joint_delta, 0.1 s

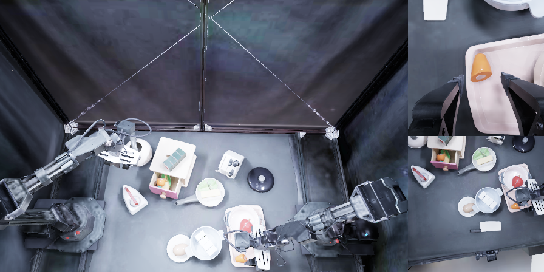R joints 15 -11 56 15 15 4, -104 -169 52, -19 44 -88, 98 2 -21, 47. L joints 41 -20 23 1 84 -35, 166 274 222, 3 -3 -100, 26 97 -3, 28. Camera -220 1 1242, 45 -1 -89, 2 -100 2

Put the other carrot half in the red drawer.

R511531507489456522501 L500500500500500500499
